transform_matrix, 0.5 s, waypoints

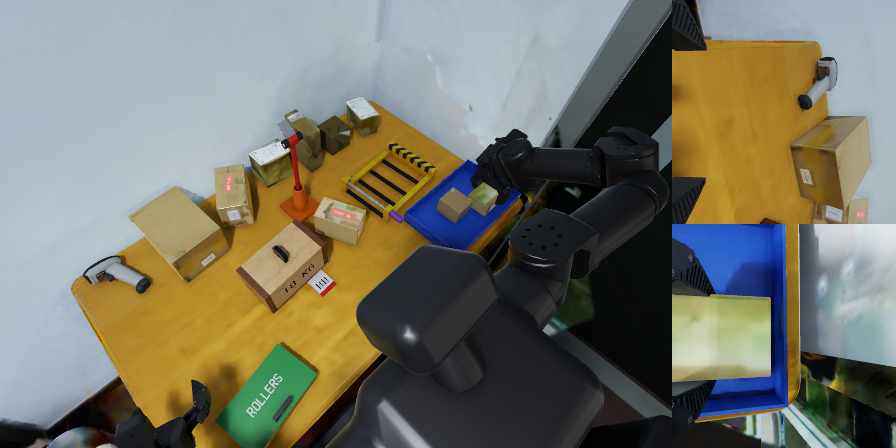R 244 -705 45, 0 -34 -94, -100 1 0, 72. L 376 348 142, 79 -21 -58, -26 -97 -1, 108. Camera 21 188 1002, 41 -38 -83, -68 -73 0
right matrix: -0.010 -1.000 -0.003 0.244 -0.940 0.011 -0.341 -0.705 0.341 -0.001 -0.940 0.045; gripper: 0.072
left matrix: 0.559 -0.257 0.788 0.376 -0.153 -0.966 -0.206 0.348 0.815 -0.006 -0.580 0.142; gripper: 0.108

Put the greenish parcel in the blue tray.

right matrix: -0.009 -1.000 -0.008 0.242 -0.940 0.011 -0.340 -0.706 0.340 0.004 -0.941 0.039; gripper: 0.037
left gripper: 0.105
